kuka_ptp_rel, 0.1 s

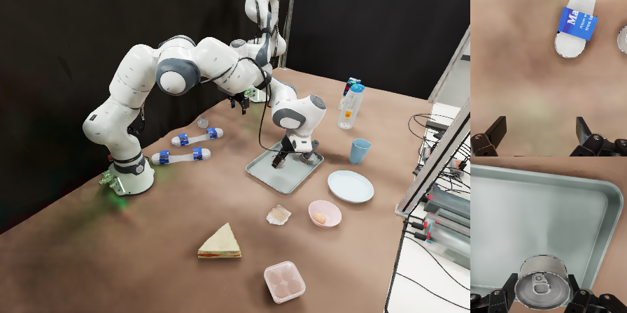R joints 25 39 14 -91 4 115 34, 466 -105 81, -34 2 -94, 0 -100 -2, 64. L joints -42 -1 -34 -143 0 141 28, 114 78 136, 0 1 -100, -97 25 0, 87. Camera 807 -897 801, -46 62 -64, 81 59 0

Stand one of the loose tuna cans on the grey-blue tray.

R: PTP_REL {A1 -0.11, A2 0.85, A3 -0.20, A4 1.46, A5 -0.17, A6 -0.67, A7 -0.38}
R: GRIP(24.0)
L: PTP_REL {A1 -0.85, A2 2.25, A3 -0.08, A4 1.02, A5 2.31, A6 0.76, A7 -0.66}
